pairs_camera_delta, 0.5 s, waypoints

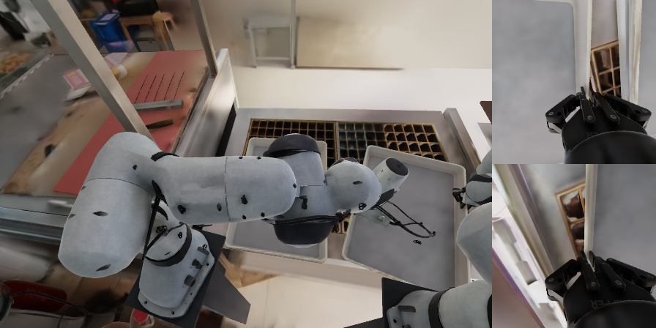R 874 166 949, 25 63 74, -87 -19 45, 15. L 451 196 997, -1 55 83, -90 -37 23, 15. Camera 1012, -13 -60 -79

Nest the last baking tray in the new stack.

R: position x=-30 y=-54 z=-55 rotation rx=+0.1 ry=-0.2 rz=+0.3 grip=-14 | L: position x=-30 y=-46 z=-61 rotation rx=+0.4 ry=+0.7 rz=-0.2 grip=-15
